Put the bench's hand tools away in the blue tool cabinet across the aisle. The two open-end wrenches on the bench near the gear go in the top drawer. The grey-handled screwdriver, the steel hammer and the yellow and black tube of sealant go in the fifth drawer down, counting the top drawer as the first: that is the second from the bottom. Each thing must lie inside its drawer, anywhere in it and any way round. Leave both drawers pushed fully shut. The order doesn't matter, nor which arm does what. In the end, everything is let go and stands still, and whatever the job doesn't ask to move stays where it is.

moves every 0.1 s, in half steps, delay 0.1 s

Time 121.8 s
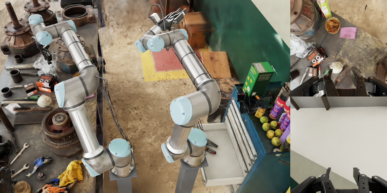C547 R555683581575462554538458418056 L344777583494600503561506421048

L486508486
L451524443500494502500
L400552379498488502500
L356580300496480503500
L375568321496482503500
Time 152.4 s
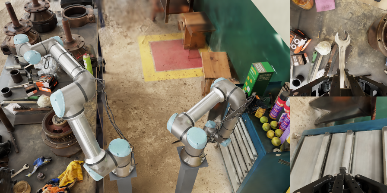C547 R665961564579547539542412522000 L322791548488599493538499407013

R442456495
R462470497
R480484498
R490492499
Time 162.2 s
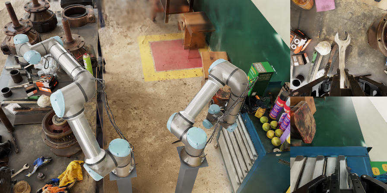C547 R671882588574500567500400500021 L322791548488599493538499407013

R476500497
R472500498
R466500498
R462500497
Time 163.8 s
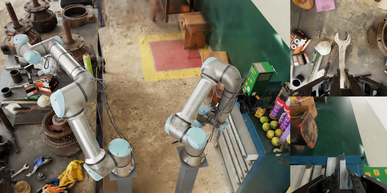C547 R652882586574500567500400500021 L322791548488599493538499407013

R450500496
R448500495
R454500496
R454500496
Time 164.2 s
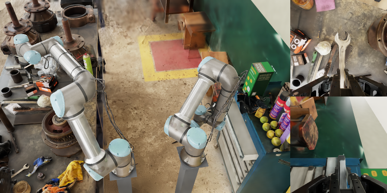C547 R646882586574500567500400500021 L322791548488599493538499407013

R454500496
R452500496
R450500496
R450500496
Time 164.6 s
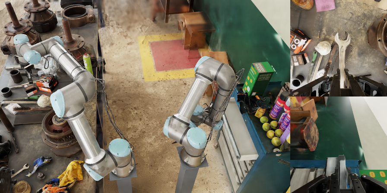C547 R641882585574500567500400500021 L322791548488599493538499407013

R450500496
R450498496
R456498496
R454498496
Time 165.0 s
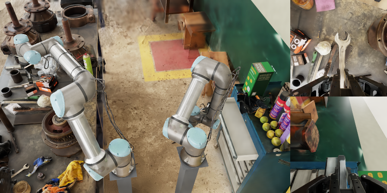C547 R636882585574500567500400500021 L322791548488599493538499407013

R454498496
R452498496
R450498496
R450498496
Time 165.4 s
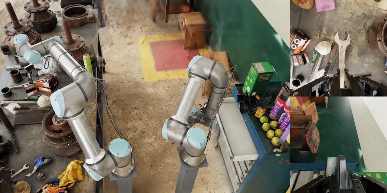C547 R630882585574500567500400500021 L322791548488599493538499407013

R450498496
R450498496
R456498496
R456498496
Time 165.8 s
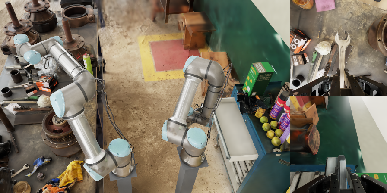C547 R624882584574500567500400500021 L322791548488599493538499407013

R456498496
R456498496
R456498496
R460498497
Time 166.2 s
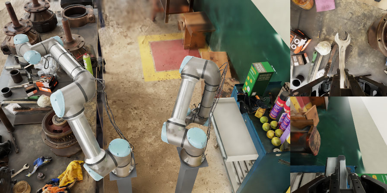C547 R619882584574500567500400500021 L322791548488599493538499407013

R462498497
R466498498
R470498498
R474498499
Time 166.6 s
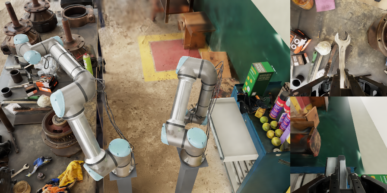C547 R615882583574500567500400500021 L322791548488599493538499407013

R476498499
R478498497
R480498498
R484498498
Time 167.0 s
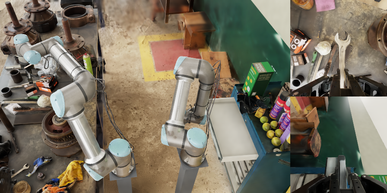C547 R612882583574500567500400500021 L322791548488599493538499407013

R486498498
R488498499
R488498499
R488498499
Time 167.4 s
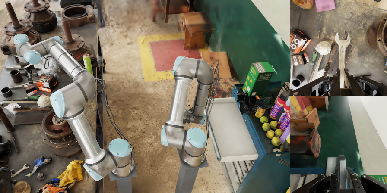C547 R610882583574500568500400500021 L322791548488599493538499407013

R490498499
R490498499
R492498499
R494498499
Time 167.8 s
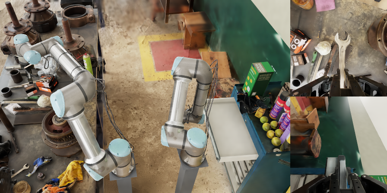C547 R609882583574500568500400500021 L322791548488599493538499407013

R494498499
R494498499
R494498499
R492498499
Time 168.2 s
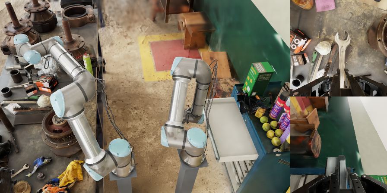C547 R608882583574500568500400500021 L322791548488599493538499407013

R492498499
R492498499
R492498499
R492498499
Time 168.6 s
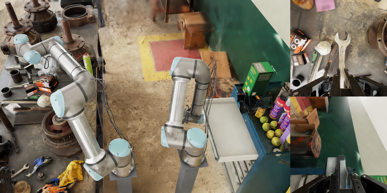C547 R607882583574500568500400500021 L322791548488599493538499407013

R494498499
R496498500
hold
hold
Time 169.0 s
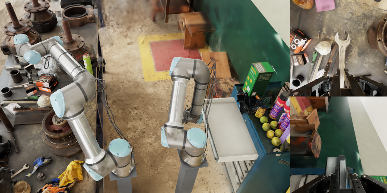C547 R606882583574500568500400500021 L322791548488599493538499407013

hold
hold
R500498500500500500534
R500498500500500500534
R498498500500500500534
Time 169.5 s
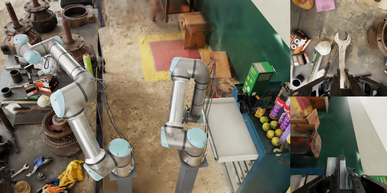C547 R606882583574500567500400500021 L322791548488599493538499407013

R498498500500500500534
R480482499500500500529
R462466497500500500514
R458420497
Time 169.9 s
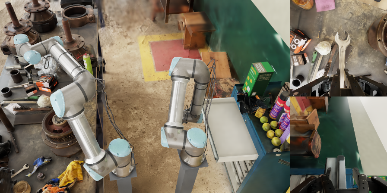C547 R605881583574500567500400500055 L322791548488599493538499407013

R460378495
R464344496
R468322496502500502500
R476358495
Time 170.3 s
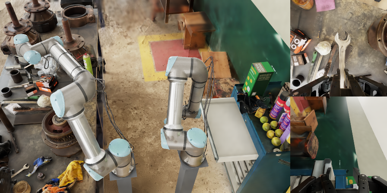C547 R600866583574500567500400500056 L322791548488599493538499407013

R472352495509498505500
R470348496517498506500
R462332497525496509500
R458318497529496512500
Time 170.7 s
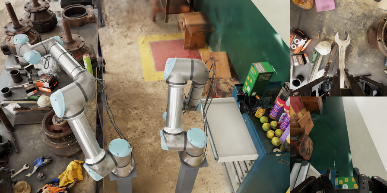C547 R597848582573498568502400496056 L322791548488599493538499407013

R466358496523498509500
R464354497525498509500
R462348497527498509500
R458332499531498512500
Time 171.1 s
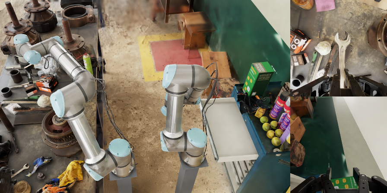C547 R592829582573494568506401485056 L322791548488599493538499407013

R454318498533496512500
R464356497525498511500
R462352497527498511500
R460348497527498511500
